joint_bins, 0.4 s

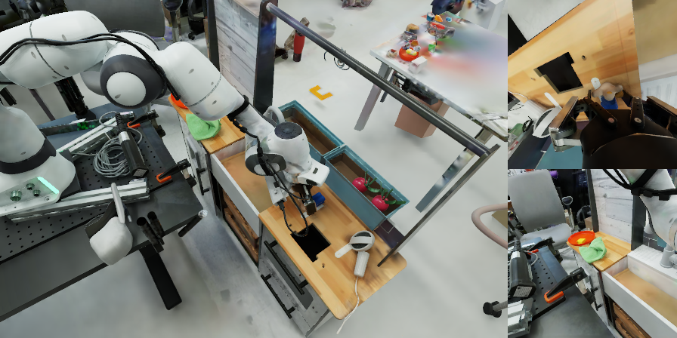R joints -17 76 -13 -71 13 163 -13, 670 -361 22, 20 -21 -96, 31 94 -15, 68. Camera 245 -728 927, 30 52 -80, 87 -50 1

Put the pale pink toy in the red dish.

131 114 126 118 124 123 131 82
